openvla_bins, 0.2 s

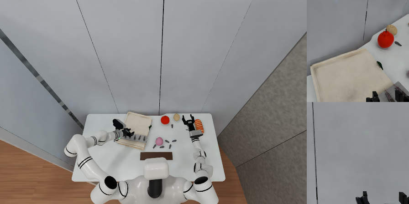R 282 120 1379, -20 -84 51, 98 -12 17, 62. L -176 233 1314, 46 1 89, 76 51 -40, 37. Camera 1403, -1 -55 -84

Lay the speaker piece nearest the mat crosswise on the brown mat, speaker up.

128 128 128 128 128 128 255 137 135 126 122 116 129 147
